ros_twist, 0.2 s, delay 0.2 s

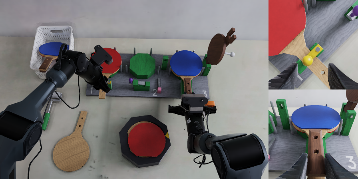R 432 -233 77, 92 2 -38, 2 -100 0, 23. L 472 96 97, 23 -25 -94, -72 -70 0, 45. Camera -2 -50 946, 46 2 -89, 4 -100 0

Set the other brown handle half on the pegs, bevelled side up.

right_twist: {linear: {x: 0.001, y: -0.002, z: 0.001}, angular: {x: 0.01, y: -0.01, z: -0.03}}
right_gripper: {position: 0.000}
left_twist: {linear: {x: 0.009, y: -0.002, z: -0.025}, angular: {x: 0.00, y: 0.00, z: 0.00}}
left_gripper: {position: 0.046}
